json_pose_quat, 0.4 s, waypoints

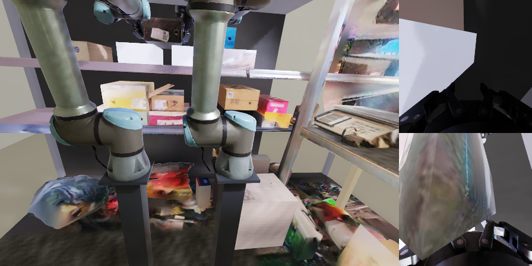R 574 8 167, 80 28 -53, 55 1 83, 72. L 574 222 170, 76 -43 -49, 54 -1 84, 71. Camera -565 -1 -2, 93 -10 -36, -8 -100 5
{"right": {"position": [0.574, 0.008, 0.167], "rotation": [0.244, 0.567, 0.667, 0.417], "gripper": 0.072}, "left": {"position": [0.574, 0.222, 0.170], "rotation": [0.465, 0.684, 0.527, 0.195], "gripper": 0.071}}

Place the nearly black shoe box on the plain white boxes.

{"right": {"position": [0.572, 0.011, 0.164], "rotation": [0.242, 0.565, 0.669, 0.419]}, "left": {"position": [0.573, 0.219, 0.167], "rotation": [0.467, 0.686, 0.524, 0.192], "gripper": 0.072}}
